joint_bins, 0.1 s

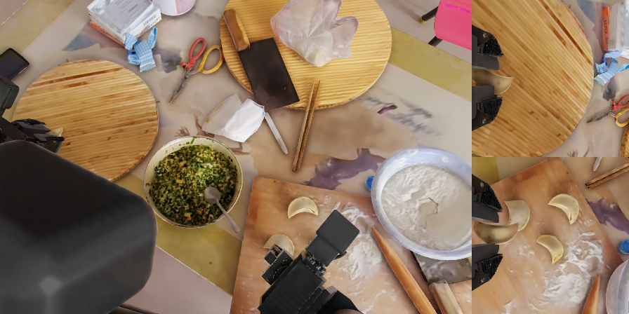R joints 25 -42 15 -140 -97 22 -77, 254 -198 112, 36 -2 -93, -42 -90 -15, 27. L joints 22 63 1 -113 56 40 1, 392 368 83, 55 -20 -81, -34 -94 -1, 20. Camera 52 -149 995, 40 11 -91, 28 -96 0

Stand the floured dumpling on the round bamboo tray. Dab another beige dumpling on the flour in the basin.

132 134 135 128 138 125 129 78 124 127 125 135 125 126 123 56
